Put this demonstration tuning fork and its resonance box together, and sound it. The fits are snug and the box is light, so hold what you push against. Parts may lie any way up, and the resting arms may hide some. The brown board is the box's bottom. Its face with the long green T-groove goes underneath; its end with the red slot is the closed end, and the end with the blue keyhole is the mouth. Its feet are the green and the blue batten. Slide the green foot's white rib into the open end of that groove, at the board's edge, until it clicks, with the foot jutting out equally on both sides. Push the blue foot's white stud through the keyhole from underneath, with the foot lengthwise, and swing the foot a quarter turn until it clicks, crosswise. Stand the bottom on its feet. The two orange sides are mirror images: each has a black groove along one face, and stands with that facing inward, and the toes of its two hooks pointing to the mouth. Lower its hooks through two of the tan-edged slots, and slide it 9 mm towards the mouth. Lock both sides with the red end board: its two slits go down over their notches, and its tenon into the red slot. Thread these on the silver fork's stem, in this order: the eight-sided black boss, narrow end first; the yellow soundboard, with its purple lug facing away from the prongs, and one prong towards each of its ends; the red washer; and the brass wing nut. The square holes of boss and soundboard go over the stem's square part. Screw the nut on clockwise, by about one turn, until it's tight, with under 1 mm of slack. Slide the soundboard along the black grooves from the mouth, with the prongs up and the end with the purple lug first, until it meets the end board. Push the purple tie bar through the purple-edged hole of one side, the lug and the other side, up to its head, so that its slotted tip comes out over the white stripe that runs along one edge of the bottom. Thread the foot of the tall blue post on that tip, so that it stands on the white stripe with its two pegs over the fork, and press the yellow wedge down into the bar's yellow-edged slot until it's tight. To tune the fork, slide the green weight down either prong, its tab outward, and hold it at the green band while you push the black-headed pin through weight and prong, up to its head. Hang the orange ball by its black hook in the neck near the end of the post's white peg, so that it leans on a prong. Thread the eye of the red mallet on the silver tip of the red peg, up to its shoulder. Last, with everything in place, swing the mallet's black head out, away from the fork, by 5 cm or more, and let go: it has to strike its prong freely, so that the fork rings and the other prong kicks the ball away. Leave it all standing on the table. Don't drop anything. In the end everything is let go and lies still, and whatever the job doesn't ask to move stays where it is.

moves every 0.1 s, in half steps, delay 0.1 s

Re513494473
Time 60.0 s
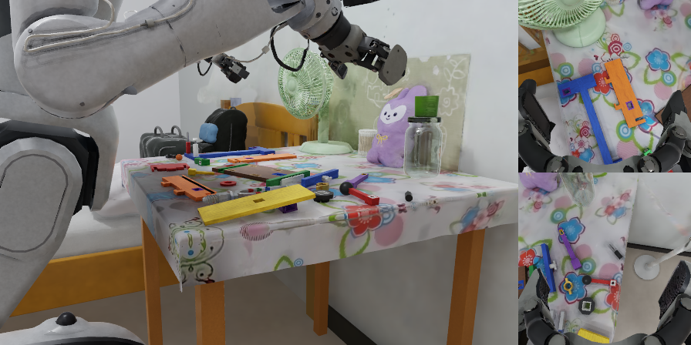C512 R550499433569555547556500417121e444498369 L489496561582556514517500401121e389494501

Re526488448
Re534482437
Re537478436
Re539474437
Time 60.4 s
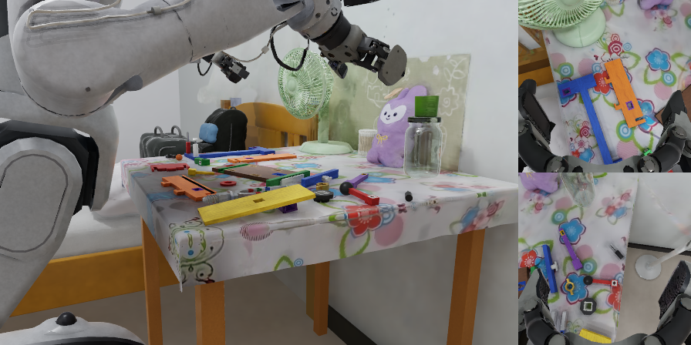C512 R550499433569555547556502417121e449495359 L489496561582556514517500401121e389494501

Re540470440
Re542466443
Re543464446
Re542460451
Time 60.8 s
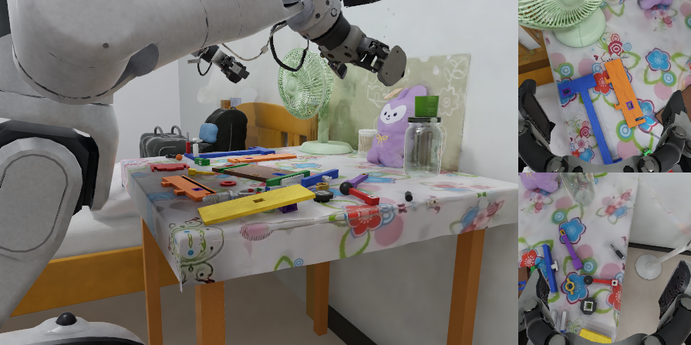C512 R550499434569555547556502417121e457489348 L489496561582556514517500401121e389494501

Re543458453
Re544454456
Re545452459
Re544448463
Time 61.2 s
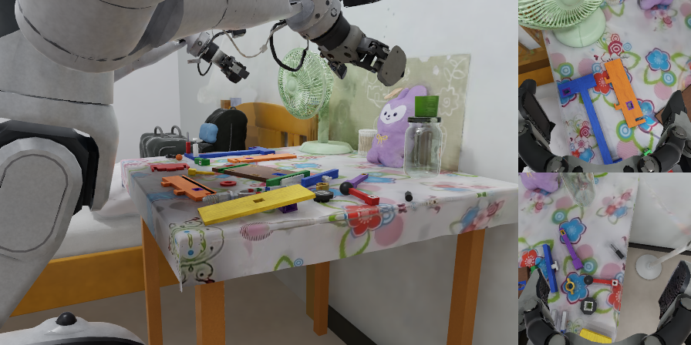C512 R550499434569555547556502417121e465481339 L489496561582556514517500401121e389494501

Re539452469
R502498497
hold
hold
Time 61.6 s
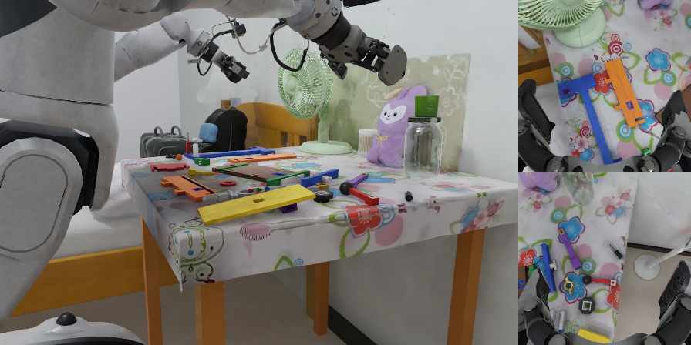C512 R550499433569555547556500417121e471474334 L489496561582556514517500401121e389494501

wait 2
Re518478489
Re534456481
Re543442478
R504498498e543440481
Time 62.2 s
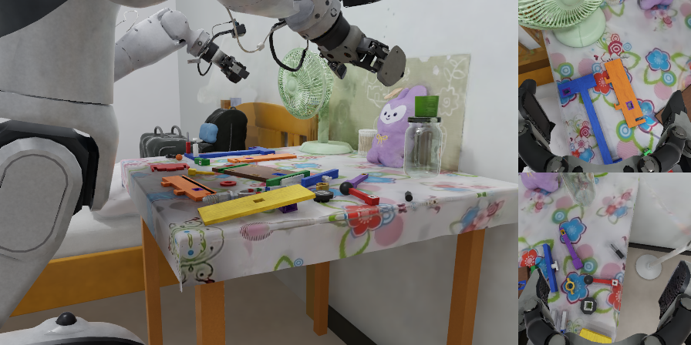C512 R550499434569555547556502417121e474470332 L489496561582556514517500401121e389494501

R504498498e543438486
R504498498e541436489
R505496496e541436494
R506494497e539434497
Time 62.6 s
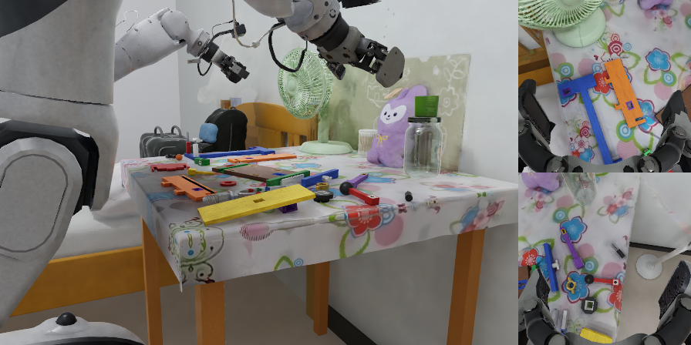C512 R549499434568555547556502417121e482458329 L489496561582556514517500401121e389494501

R506494497e538434501
R508492498e536434505
R509490496e534434508
R509490496e532432512
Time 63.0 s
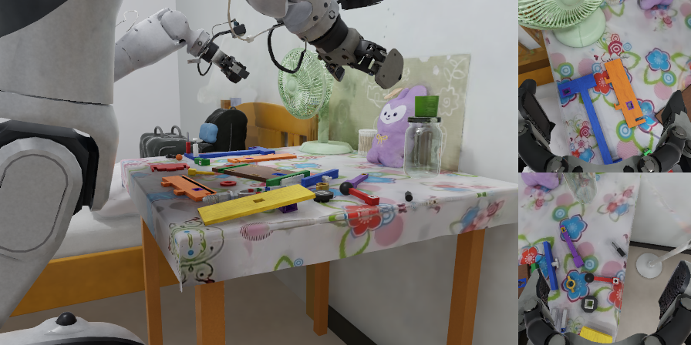C512 R549500434568556547556502417121e491443329 L489496561582556514517500401121e389494501

R510488499e531432518
R508488502e527444518
R507488504
R504492505
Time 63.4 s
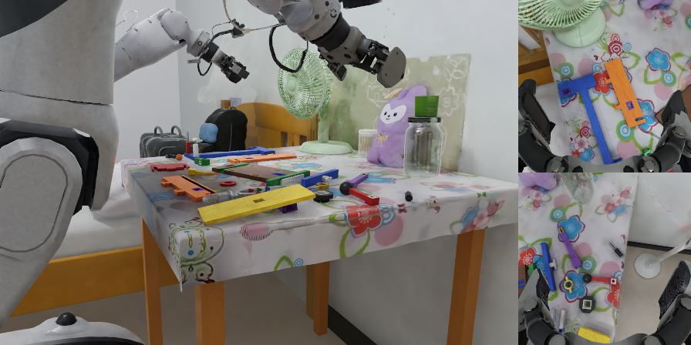C512 R550499433569556547556501417121e496432332 L489496561582556514517500401121e389494501

hold
hold
hold
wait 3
R494506499503502506460
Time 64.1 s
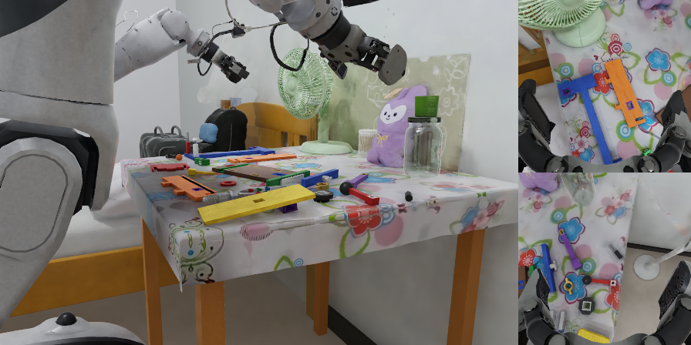C512 R550499433569555547556500417121e496431332 L489496561582556514517500401121e389494501

R488510500507504516460
R473522498514514531460
R462534499519522543460
R448544509520532549460 Le483498513
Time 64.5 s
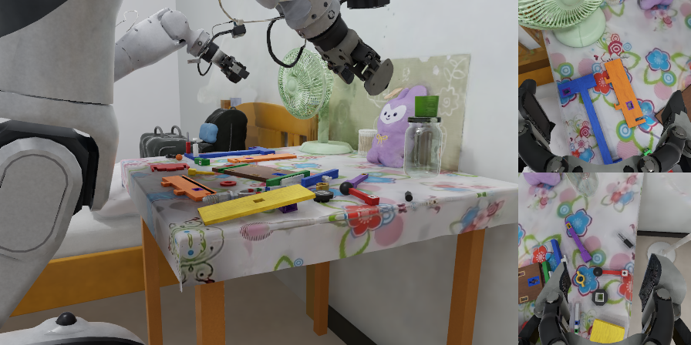C512 R546503434562563547549516414071e496432332 L489496561582556514517500401121e389494501

R441548519521538551460 Le481496517
R435550536515536546463
R438548540510536538477
R434548554507534536490
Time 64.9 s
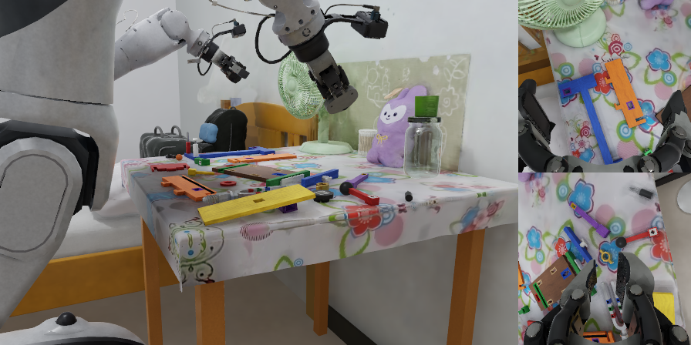C512 R535512437551577540513539409017e500438338 L489496561582556514517500401121e387493503

R431552559504534537500e541542584
R424554576501536538500e545542609
R422554582497538537500 Le487496511
R415558599491538539500 Le485496514
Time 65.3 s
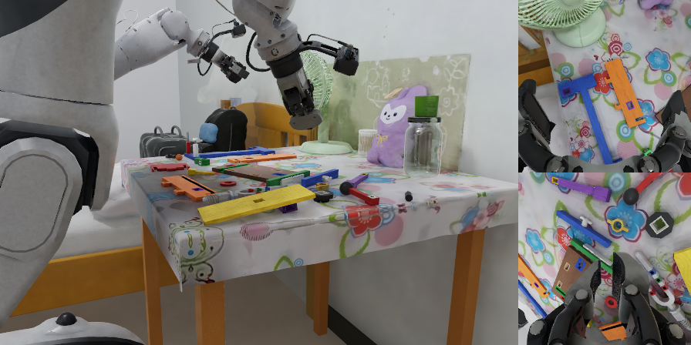C512 R522523448538588528475538411011e507447355 L489496561582556514517500401121e387493503

R409562605489536540500
R411558610487534539500e502530661
R414558605482532538500e489516660
R435546589483522529500
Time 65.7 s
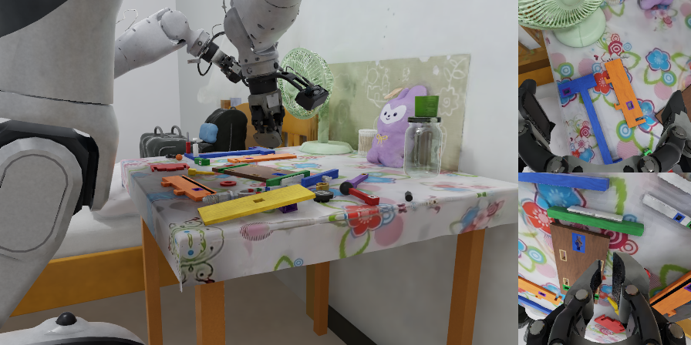C512 R504536467515598510442517421011e508457384 L489496561582556514517500401121e385493504

R445540575486518524500
R464542546491512516500
R480546527495506509500e482502547 Le490496510
R490536510e492494526 Le489496512
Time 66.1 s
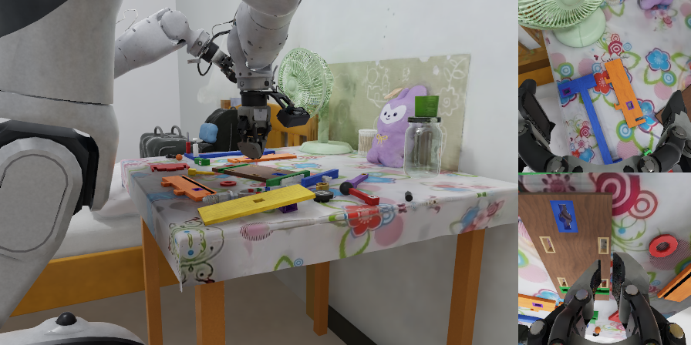C512 R494545479501600501431501427011e504460403 L489496561582556514517500401121e385493505

R501520503
R501508503
hold
hold
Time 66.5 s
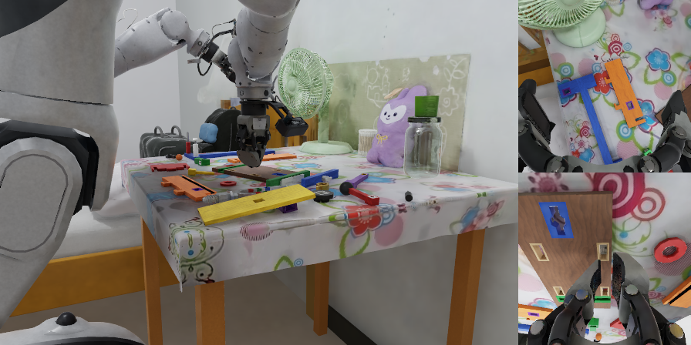C512 R494548480500600500431500428011e503459406 L489496561582556514517500401121e384492506

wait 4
R501504498
R499508497
R500514496
R500516496
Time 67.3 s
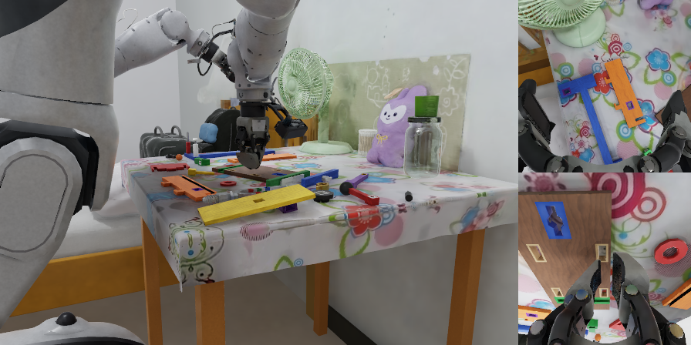C512 R494550480500600500431500428011e502460406 L489496561582556514517500401121e384492506

R499512497
R498506499
R498506499e500492507
R500508500e500494507
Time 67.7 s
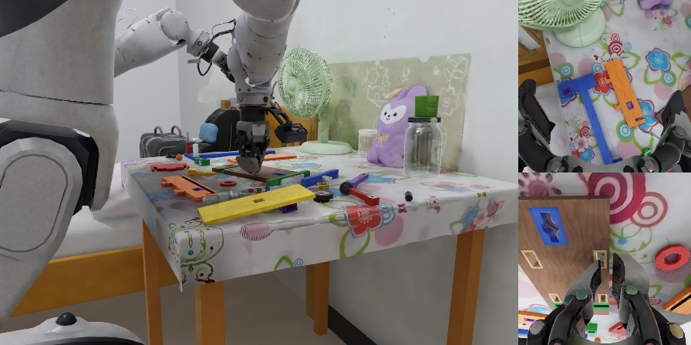C512 R493552479500600500431500428011e502461406 L489496561582556514517500401121e384492506

R504508500
R504508500
R500508500
R498508499
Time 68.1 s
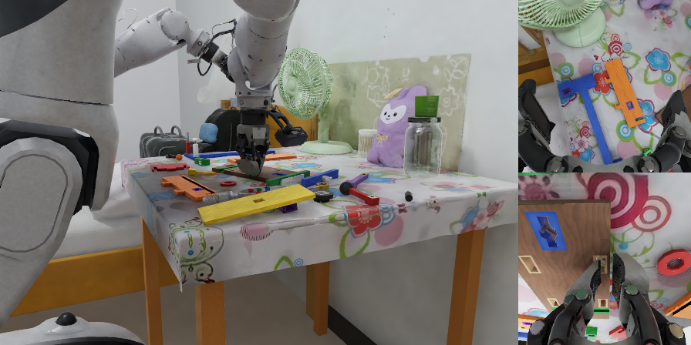C512 R494554479500600500431500428011e502460407 L489496561582556514517500401121e384492506

R498504499498500499489
R500502500498500499489
R500500500500500500495
R501500498500500500495
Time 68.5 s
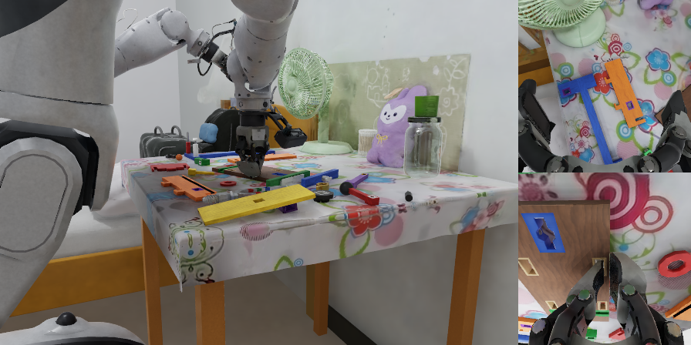C512 R494554479500600499431500428006e501461408 L489496561582556514517500401121e384492506

R501500498500500500495
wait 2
R501486498 L500500500500500500460
R501472498 L500500500500500500460
R508452498505498499495 L500500500500500500460
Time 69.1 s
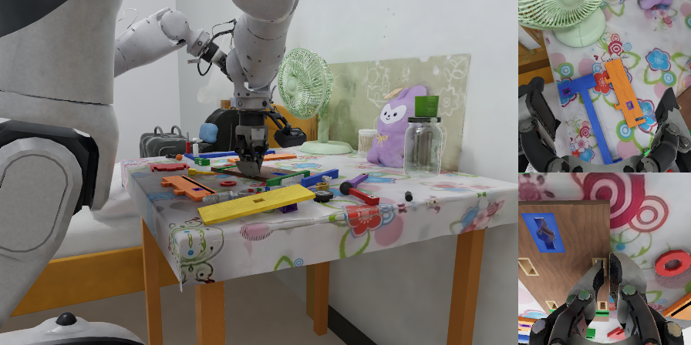C512 R493554479500600499431499427006e501460407 L489496561582556514517500401109e384492506

R516440496512496495495 L500500500500500500460
R533444480525492489495 L502500489499508495460
R547452467534488485495 L502498480498514492464
R560450449543480481495 L499500458495530485479
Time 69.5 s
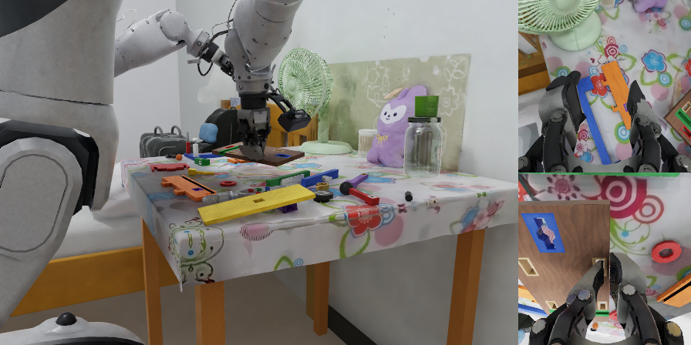C512 R497543477505599513436513424006e507455395 L490495559584554510512499401041e383492506

R568444442552472474495 L502496437491546476492
R570442439549466471495 L499506409478558478500
R568444442546462469495 L502508385467568481500e467470573
R566446457537454464495 L504520373458562497500e476464585
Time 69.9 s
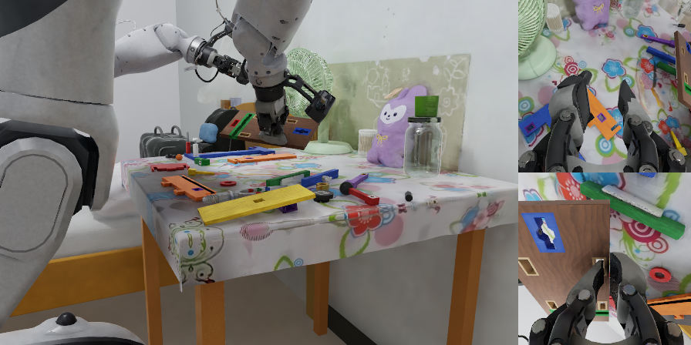C512 R507533470514588546457547423005e510450368 L491494545589540478480491402027e378491509

R566448466531450458495 L503534368455552513500
R560448493520444449495 L505544364455532530500
R557454510508442442495 L507550368456516539500
R543456541494446439495 L506550378463500541500
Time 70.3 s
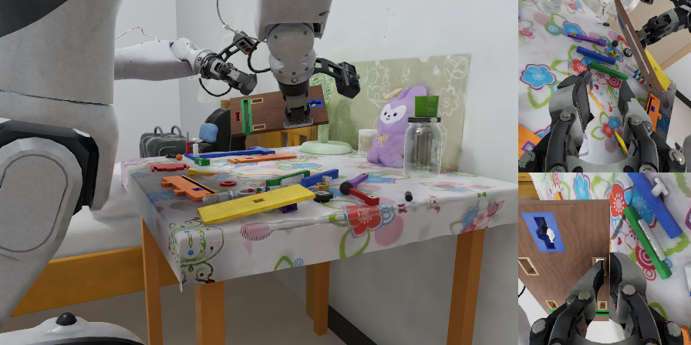C512 R520522466514568572514571431005e508440352 L492501515571530436452453425027e377486521

R536462558481452436495 L506548390470488540500
R518466566477462448495 L507540412482486531500
R513472558476476458495 L511530430489486524500
R503482539484486472495 L518518453494492510500
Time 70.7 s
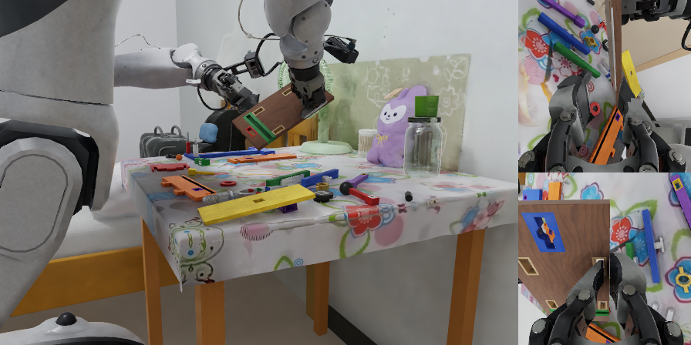C512 R527516475520572567558546433005e513433362 L494510495567536436474430434027e377489513

R498486527493490484495 L522514462
R501494510497496494495 L516508484
R503494506 L507500495
R503496502
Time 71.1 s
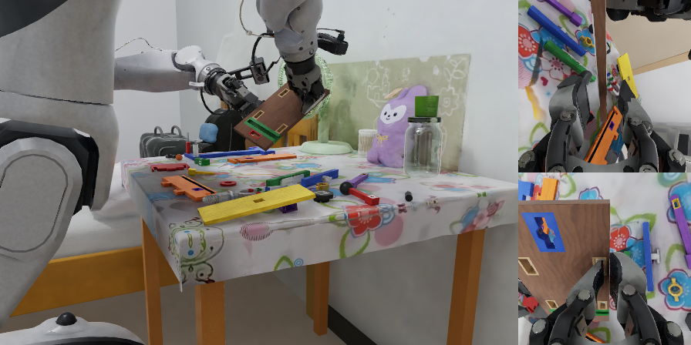C512 R527514479524573564566536434005e514430369 L496513489567537436477428435027e378491509

R501496503
R501496503
R502496504
R501496503
R501496503
R501496503
R502494504
R502494504
R501496503
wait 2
L510508490
L521514480498500499500
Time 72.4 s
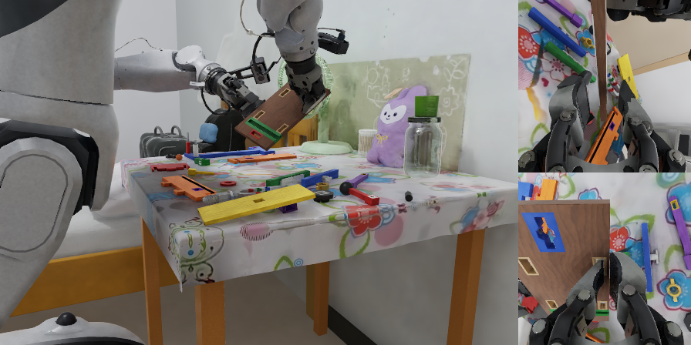C512 R527514479524573564566535434006e514430370 L497513489568537436477428434027e379491508

L530518469
L536522465497502498500
L525514473
L513508485
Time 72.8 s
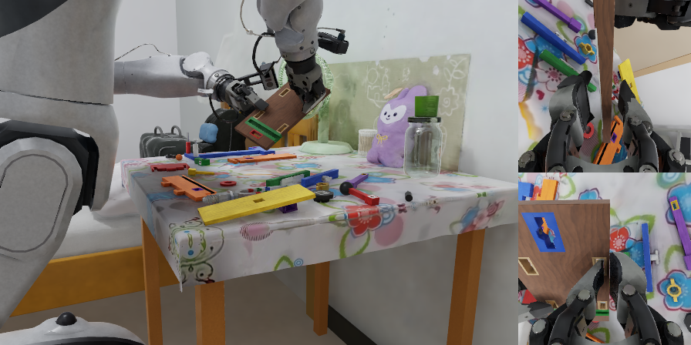C512 R527514480524573564567535434006e514430370 L502516485568535436476428435027e384492506

L506502494500500500473
L503500495500500500473
L501500498500500500486
L499500497500500500490
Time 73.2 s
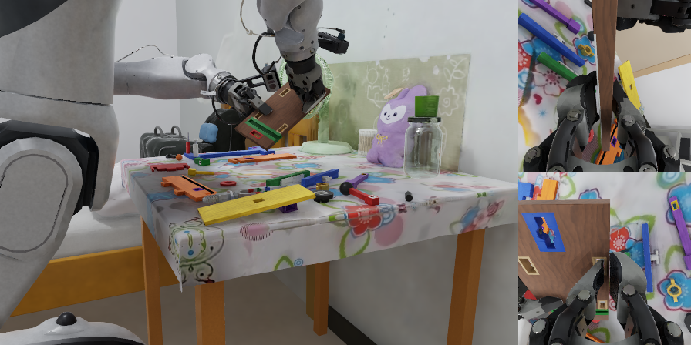C512 R527514480524573564566535434006e514430370 L504517483568535435476427435011e385492506

L499500497500500500490
L499500497500500500490
R500500500502500501514
R500500500502500501505
hold
R497500498
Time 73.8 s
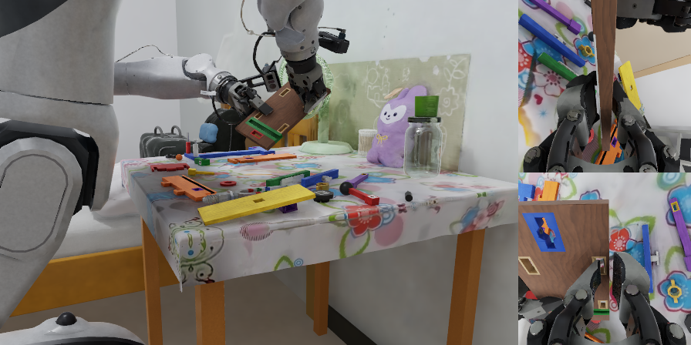C512 R527513480524573564566536435011e514430369 L504517483568535436476428435011e385492506

R493486484499502502500
R489474471
R488484472504516509518 L498498508506498501490
R491502476507532516518 L495500516512496503490
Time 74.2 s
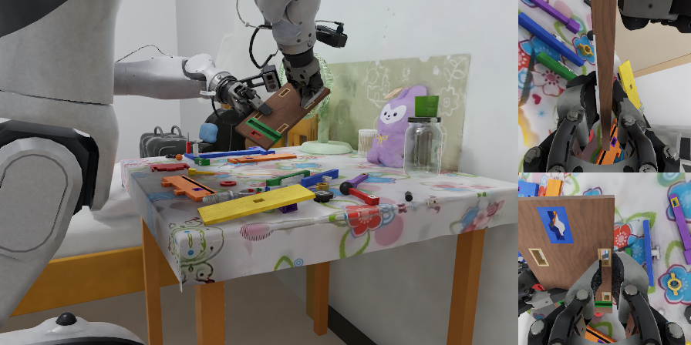C512 R525511478524573564566537434010e514428367 L504517483568535435476427435011e385492505

R481524477510548527512 L487500534528490504490
R475534476514560536500 L479500548539484504490
R468544475517568542500 L481494540534486501490
R466548471517574542500 L487496527524492502490
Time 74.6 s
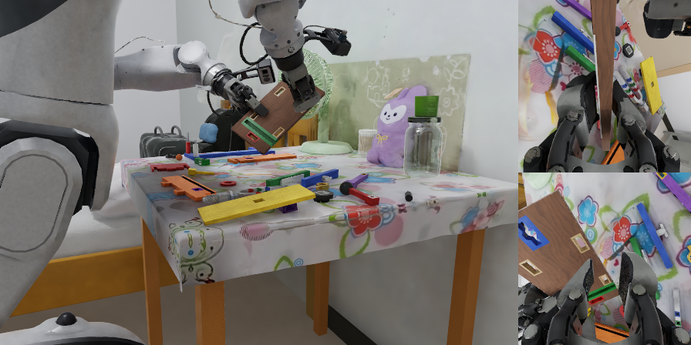C512 R523513473534572560526554420027e511439362 L501518490571550450484442420011e380492506

R463548472516576544500 L494498515511496502490
R461548475518574545500 L498498503
R462544478519572543500
R461546475519572543500
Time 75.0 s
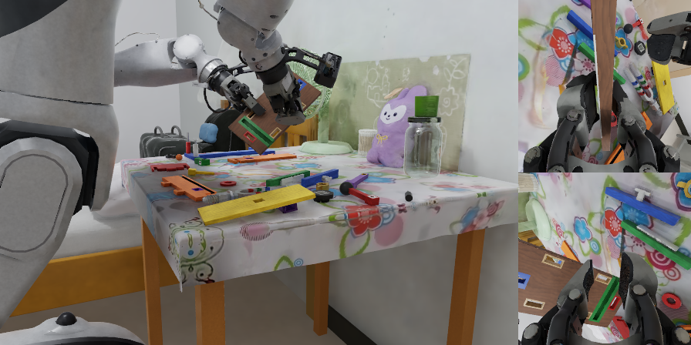C512 R518521467543576549463564432027e506456361 L500518492571554456487448415011e378491507

R462544478519574543500 L502498504
R462546478518574545500 L502498504
R462544478519574543500
R466544476517574542500
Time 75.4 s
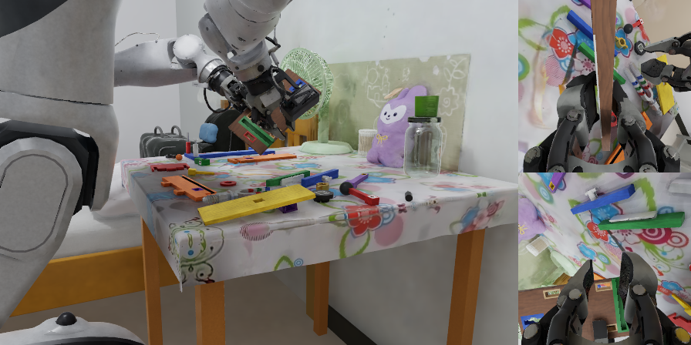C512 R511529463542583537418552476027e500467362 L500518492571554456487448415011e378491507

R465544477517574542500
R466542478519574543500
R466542478517570542500
R469540478516568540500
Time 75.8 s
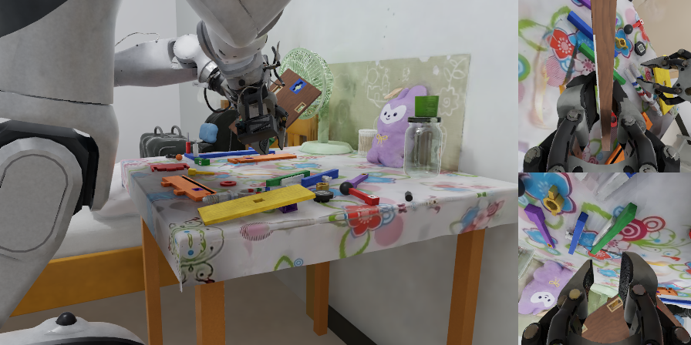C512 R505536458533590528408523532027e493475362 L500518492572554456487448415011e378491507

R475532483514554531500e470522487
R480526486509542524500e475518488
R493516489505524512500
R493510496503510506500
